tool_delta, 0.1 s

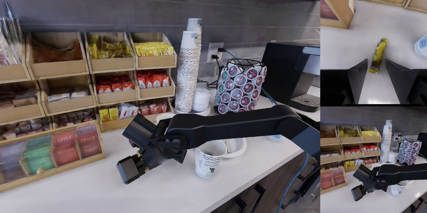R -48 402 361, -36 80 47, 80 0 60, 41. Camera 417, 1 47 88, 100 -2 0

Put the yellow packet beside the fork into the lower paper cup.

R499500502499499499495
